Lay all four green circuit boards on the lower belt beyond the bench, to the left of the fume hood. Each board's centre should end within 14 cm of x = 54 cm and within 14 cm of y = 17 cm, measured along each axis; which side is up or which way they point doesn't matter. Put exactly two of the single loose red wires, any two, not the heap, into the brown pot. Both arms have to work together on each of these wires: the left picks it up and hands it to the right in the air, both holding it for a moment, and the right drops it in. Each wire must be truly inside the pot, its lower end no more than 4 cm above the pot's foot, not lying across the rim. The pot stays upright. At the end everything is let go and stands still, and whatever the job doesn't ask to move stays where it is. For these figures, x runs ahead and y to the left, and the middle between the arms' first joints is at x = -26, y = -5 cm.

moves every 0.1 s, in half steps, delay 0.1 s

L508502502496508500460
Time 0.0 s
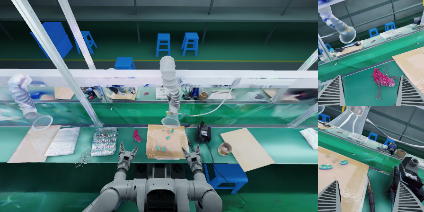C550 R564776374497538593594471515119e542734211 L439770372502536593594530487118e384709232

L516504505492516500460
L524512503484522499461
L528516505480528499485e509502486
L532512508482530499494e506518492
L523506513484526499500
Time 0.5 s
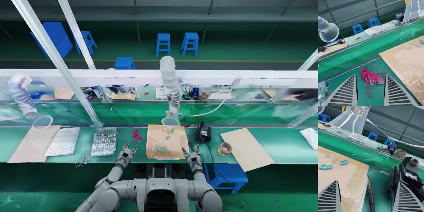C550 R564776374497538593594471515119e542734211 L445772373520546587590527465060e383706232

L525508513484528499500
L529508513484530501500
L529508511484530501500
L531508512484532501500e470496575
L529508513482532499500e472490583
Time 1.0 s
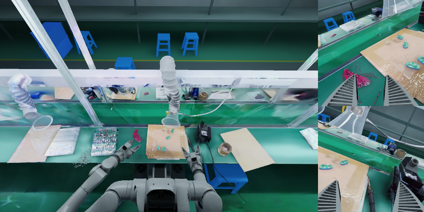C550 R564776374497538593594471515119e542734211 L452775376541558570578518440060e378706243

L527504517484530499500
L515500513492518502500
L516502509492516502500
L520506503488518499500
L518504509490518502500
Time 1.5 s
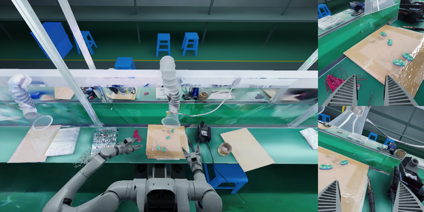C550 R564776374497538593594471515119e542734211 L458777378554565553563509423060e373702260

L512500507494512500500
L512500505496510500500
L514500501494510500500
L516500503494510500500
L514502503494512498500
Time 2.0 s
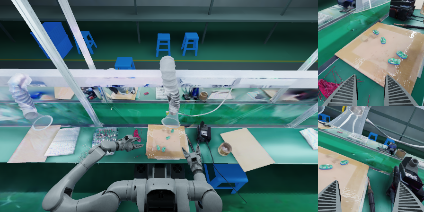C550 R564776374497538593594471515119e542734211 L460777379559568543555505417060e372698270

L514500503494512498500e502498534
L510500506496510500500e503500530
L501492512
L500496506
hold
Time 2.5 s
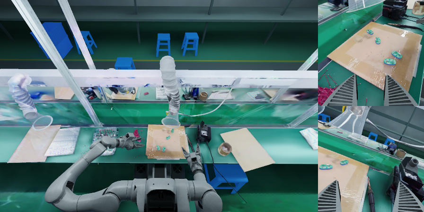C550 R564776374497538593594471515119e542734211 L463778380562569536549501413060e373697277

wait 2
L525502511502494498487
L549506520504488496487
L565506523504488494495
L569506525504488494500
L569506525506488494500
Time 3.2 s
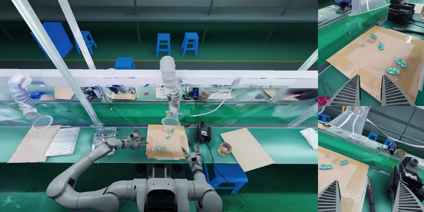C550 R564776374497538593594471515119e542734211 L472780384561567543557501418046e373696282

L569510523504490494500e503526556
L572482550510490494500
L577472564514488495500e503608564
L591478565514490495500e515654569
L613478562512496495500e532670584
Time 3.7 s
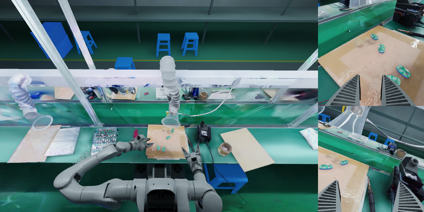C550 R564776374497538593594471515119e542734211 L483789386558566547564498423046e375704293

L621474558514500495500e548650590
L605470555512502495500e554608581
L578492540506500496500
L563506531
L541504518
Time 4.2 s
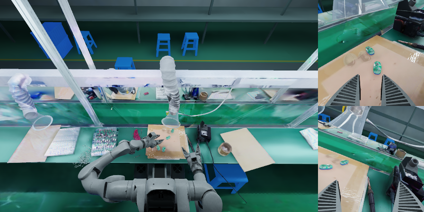C550 R564776374497538593594471515119e542734211 L505790396559562551565501424046e384732308

L531502518
L529510515
L529508513
L523506511
L518504509
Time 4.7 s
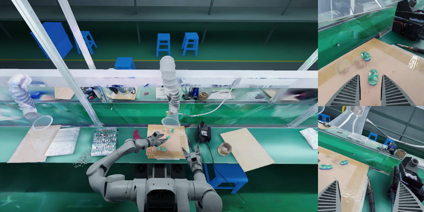C550 R564776374497538593594471515119e542734211 L514792399560561552565501424046e391739315

L514504509
L510504506
L508504506
L508506506
L508506504
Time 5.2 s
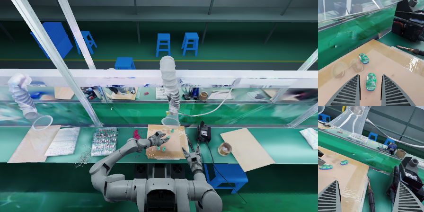C550 R564776374497538593594471515119e542734211 L517793400560561552565500424046e394741317

L508504504
L504504504
hold
Le500492508
Le500492508
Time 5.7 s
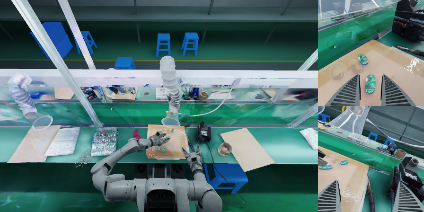C550 R564776374497538593594471515119e542734211 L519794401560561552565501424046e396742318

L498496504
hold
hold
hold
hold
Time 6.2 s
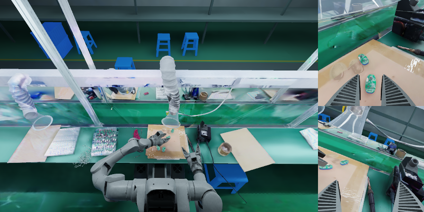C550 R564776374497538593594471515119e542734211 L519794401559561552565501424046e395741319

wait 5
L502504500
L504508502
L506508506
L506506506
L506506506
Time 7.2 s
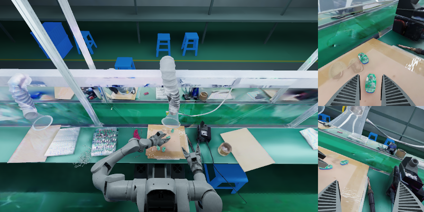C550 R564776374497538593594471515119e542734211 L519795402559562552566501424046e396742319

L506508506
L508506506
L508506504
L506506504
L506506506
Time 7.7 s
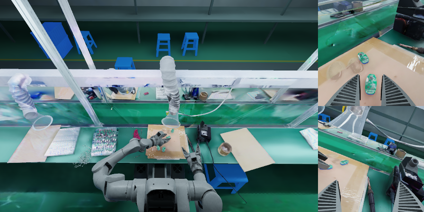C550 R564776374497538593594471515119e542734211 L520798403559562552566501424046e397742320

L504506504
L504506502
L502506500
L502508500
L502510498
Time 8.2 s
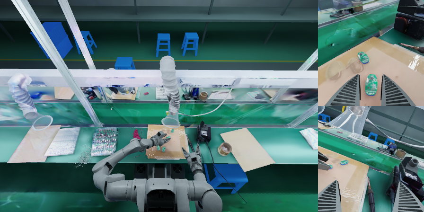C550 R564776374497538593594471515119e542734211 L521799404559561552566501424046e398743320

L500512498
L500512498
L500512498
L500510498
L500510498
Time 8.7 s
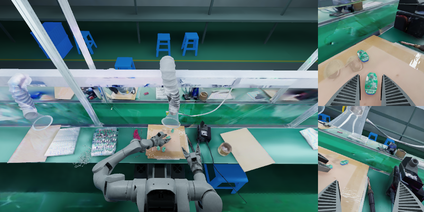C550 R564776374497538593594471515119e542734211 L521801404559561552566501424046e398743320

L500500500
L500500500
hold
hold
hold
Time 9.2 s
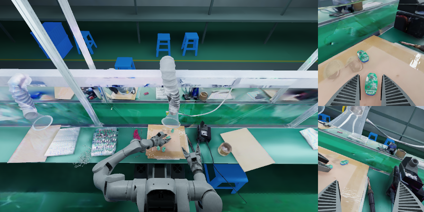C550 R564776374497538593594471515119e542734211 L521801404560561552565501424046e398743320

L500502498500500500460
L500502498500500500460
L498502500500500500474
L498502500500500500477
L498500500500500500477
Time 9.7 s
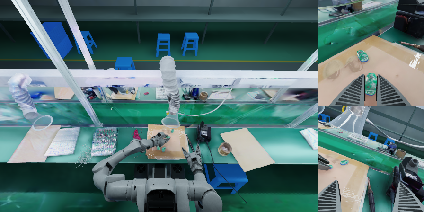C550 R564776374497538593594471515119e542734211 L521801404560561552565501424024e397743320

L498500500500500500477
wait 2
L494484498
L490466496
L468470508
L447480523
L438482531
L440486537
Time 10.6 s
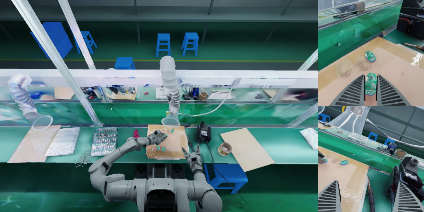C550 R564776374497538593594471515119e542734211 L513796406560561552565501424024e393738318

L440490541
L436490545
L458490530502496500490
L464492536502494500490e494496494
L460492544502494498490
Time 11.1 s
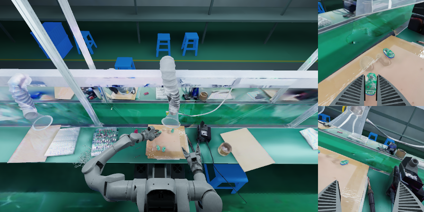C550 R564776374497538593594471515119e542734211 L499795414559561553566501425024e387731316

L449498552500494500490
L468496532
L474488543502492500490
L469488557502488498490
L463488566502488498490
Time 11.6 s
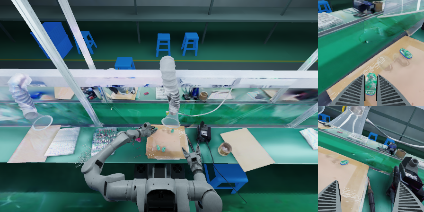C550 R564776374497538593594471515119e542734211 L490795424555562556570501429024e386730316

L478490543500492498490
L484488545502492498490
L475490557500488500490
L467490568500486500490
L484492541502492500490
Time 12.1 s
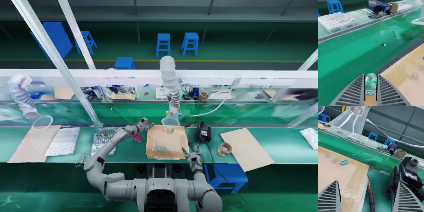C550 R564776374497538593594471515119e542734211 L481794438550562561577501436024e389730320

L484492541502492500490
L475494557500488500490
L467492570500486500490
L484492543502492500490
L486504539502492500490e517512513
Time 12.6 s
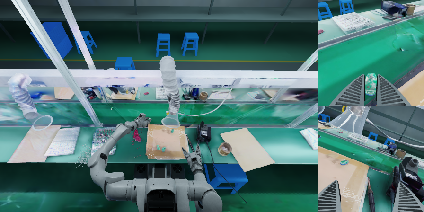C550 R564776374497538593594471515119e542734211 L474794450543562565583501444024e392730325

L480520549500490500490
L479524551500490498490
L492506534502494498490
L503514514
L506524506
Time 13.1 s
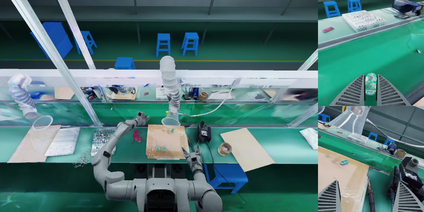C550 R564776374497538593594471515119e542734211 L469799459538562568587502450024e396732329

L506530502
L506526502
L506520502
L506516500
L506512500
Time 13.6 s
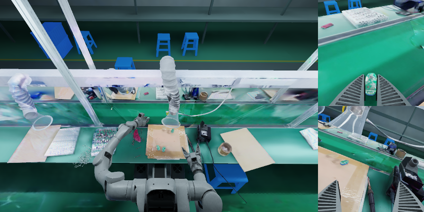C550 R564776374497538593594471515119e542734211 L469806460538562569587502450024e398734329

L506510500
L506508502
L506510500
L506510500
L506506500
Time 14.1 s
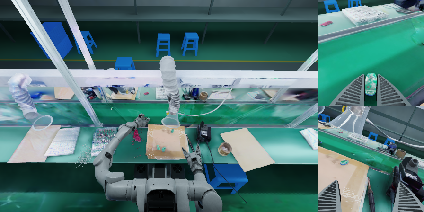C550 R564776374497538593594471515119e542734211 L469809460538562569587502450024e398735329

L508502500
L508498500
L506498500
L506498502
L506498502
L504498500
L502496502
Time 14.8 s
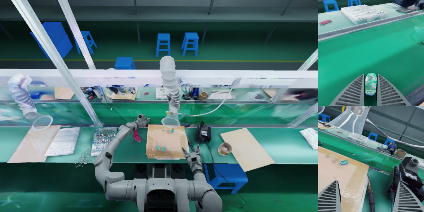C550 R564776374497538593594471515119e542734211 L469810460538562569587501450024e399735329

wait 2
L500498500500500500524
L500498500500500500524
L500500500500500500521
L500500500500500500505
hold
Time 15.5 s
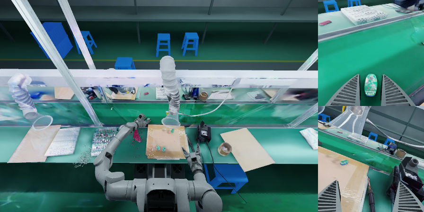C550 R564776374497538593594471515119e542734211 L470809460539562569587501450045e398735329

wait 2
L500472500
L500444500
L517426483502498498500
L536424462504498496500
L551466444504500496500
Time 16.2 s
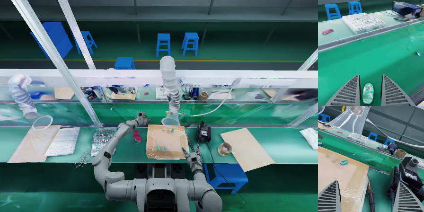C550 R564776374497538593594471515119e542734211 L473796458539560570587501451046e397734328

L551502440504500498500
L553516439504500496500
L536508462
L536508462502498496500
L542502456506498496500e512540467
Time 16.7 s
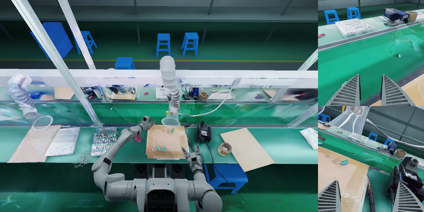C550 R564776374497538593594471515119e542734211 L484794447540556573587502451046e396741321

L557506441506500494500
L534510460
L534508462502498496500
L542504456506498496500
L557508445506500496500
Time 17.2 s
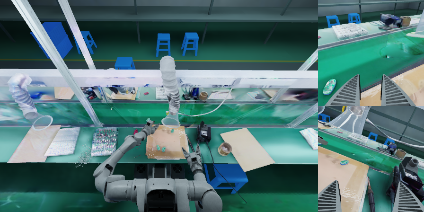C550 R564776374497538593594471515119e542734211 L494794436541550576588502452046e398748314

L534508464
L534504466502498496500
L542502458506498496500
L557506447506500494500
L534504466
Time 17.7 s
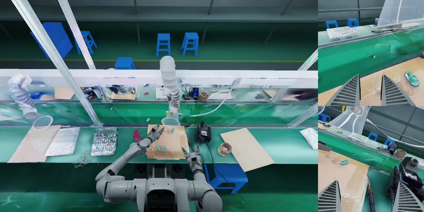C550 R564776374497538593594471515119e542734211 L506794426542545579588502452046e402755309

L539504474
L553504477504498498500
L563504471
L541502484502498496500
L534502496
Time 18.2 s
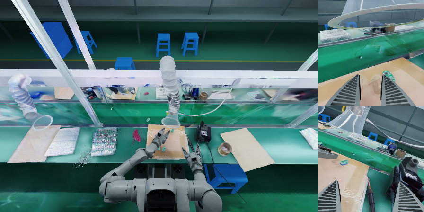C550 R564776374497538593594471515119e542734211 L518795419543542580588501453046e409760308

L532506500
L532502504
L526500505
L520502503
L516502503
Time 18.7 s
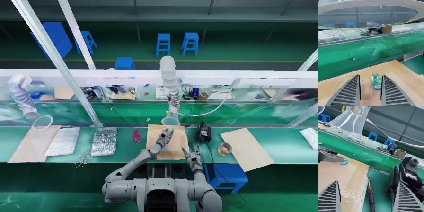C550 R564776374497538593594471515119e542734211 L526796418543541580588500453046e416763309

L512504503
L508504502e516508497
L508504502e514508495
L510506498
L508506498
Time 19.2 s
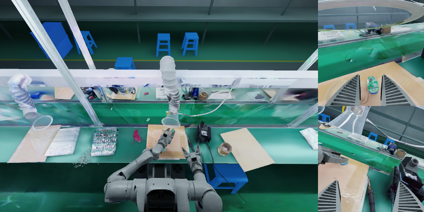C550 R564776374497538593594471515119e542734211 L530795419543541581588500453046e419764310

L506506498
L502504500
L498504502
L496504502
L496504502
L498502500
L498502500
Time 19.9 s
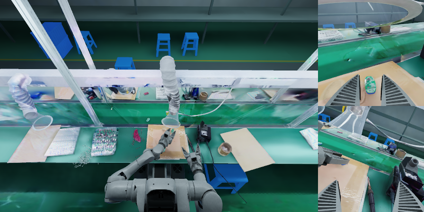C550 R564776374497538593594471515119e542734211 L531796419543541581588500453046e421765310

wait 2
L502508504
L504514508
L508512510
L508506508
L506504506
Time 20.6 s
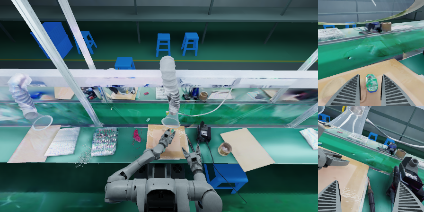C550 R564776374497538593594471515119e542734211 L531799420542542581589501454046e421765311

L506504506
L508506506
L508506506
L506502504
L504498502
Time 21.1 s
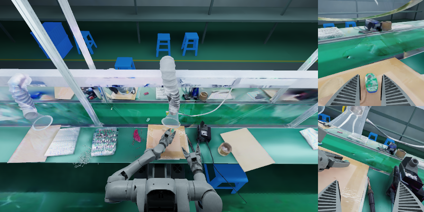C550 R564776374497538593594471515119e542734211 L532801421542542581589501454046e422765312

hold
hold
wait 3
L500498500502500500460
L500500500502500500460
L498502500500500500474
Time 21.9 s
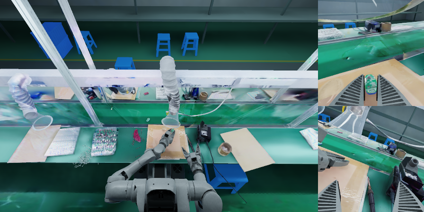C550 R564776374497538593594471515119e542734211 L532801422542541581588501453026e422765312

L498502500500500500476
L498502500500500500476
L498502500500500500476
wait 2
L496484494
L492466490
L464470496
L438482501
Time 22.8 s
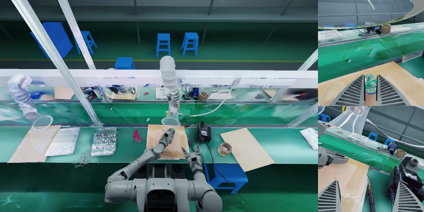C550 R564776374497538593594471515119e542734211 L531796421542540581588501453025e420764311

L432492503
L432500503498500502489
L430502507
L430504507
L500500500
